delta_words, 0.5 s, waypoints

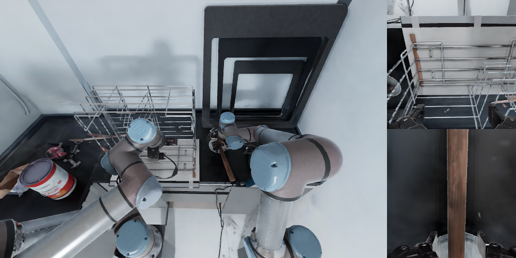R 167 917 592, 0 100 0, -98 0 -22, 59. L -160 643 456, 2 88 47, -100 0 3, 88. Camera 945, -2 76 65, 100 2 0

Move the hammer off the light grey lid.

R right 1 down 3
